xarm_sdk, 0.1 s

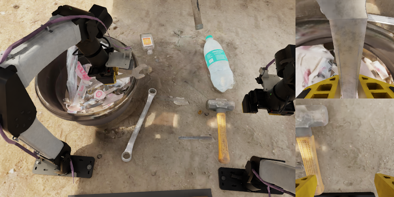R 197 -320 131, 7 1 -100, 0 -100 -1, 68. L 268 160 159, -4 -32 -95, -100 5 3, 18. Camera -113 12 734, 48 4 -88, 8 -100 -1
right.set_servo_cartesian([196.9, -319.8, 130.7, -179.7, -4.0, 0.1])
right.set_gripper_position(613)
left.set_servo_cartesian([267.7, 160.1, 159.2, 178.2, -18.7, -92.3])
left.set_gripper_position(160)

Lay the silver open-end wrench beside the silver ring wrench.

right.set_servo_cartesian([196.8, -319.7, 130.7, -179.7, -3.9, 0.1])
right.set_gripper_position(614)
left.set_servo_cartesian([273.0, 166.8, 166.1, 179.8, -16.1, -91.7])
left.set_gripper_position(0)
